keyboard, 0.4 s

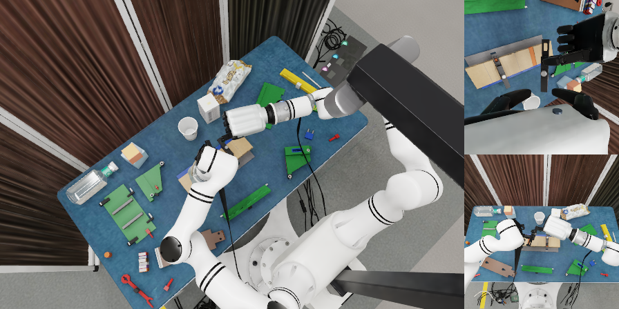R -11 895 363, -45 87 -20, -78 -49 -38, 28, tips -10 75 129, -8 126 135, -15 88 81, -33 87 76, -52 92 73. L -59 987 321, 53 56 64, -61 78 -18, 24, tips -7 75 137, -6 123 144, 6 89 89, 23 90 84, 42 97 82. Camera 1201, 0 94 33, 100 0 0

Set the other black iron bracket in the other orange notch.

R> z6 L> d26 r26 s2 i3 e2 l3 x24
